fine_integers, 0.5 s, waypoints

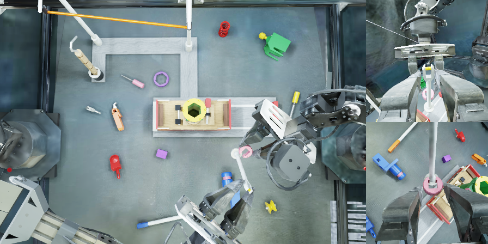R -6 -126 229, -36 59 -73, 62 73 28, 28. L -77 -99 317, 74 -67 5, -64 -72 -28, 15. Camera -3 4 857, 8 2 -100, 1 -100 -2
-561,-12564,22918,-7362,-23851,-6555,2826,-7685,-9884,31725,17172,-9672,20100,1524

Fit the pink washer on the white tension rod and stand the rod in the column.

-790,-12409,22778,-7492,-23983,-6552,0,-7685,-9887,31724,17166,-9668,20094,0
